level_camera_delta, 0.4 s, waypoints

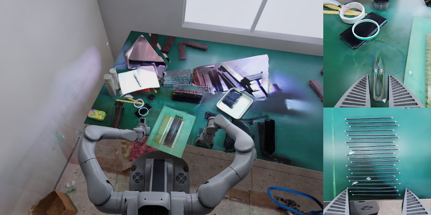R 321 1407 587, 0 100 -1, 97 0 -23, 108. L -139 1397 738, 5 82 58, 100 0 -9, 40. Camera 1420, 0 83 56, 100 0 0

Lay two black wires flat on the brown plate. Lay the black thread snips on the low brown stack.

R502486498501500500501 L500500500500501500499
